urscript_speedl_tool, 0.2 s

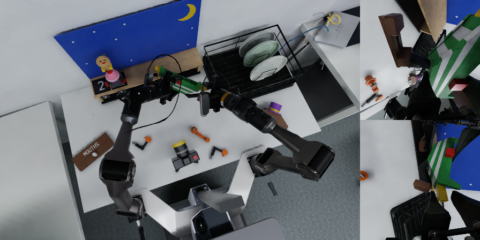R 99 824 367, -45 65 61, -10 -72 69, 34. L -13 852 399, 67 56 49, 23 -79 57, 58. Camera 1080, 0 96 28, 100 0 0

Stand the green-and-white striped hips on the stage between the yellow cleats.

speedl(in_tool([0.000, 0.000, 0.000, 0.00, 0.00, 0.00]), a=5) # right
rq_move(170) # right
speedl(in_tool([0.000, 0.000, 0.000, 0.00, 0.00, 0.00]), a=5) # left
rq_move(214) # left
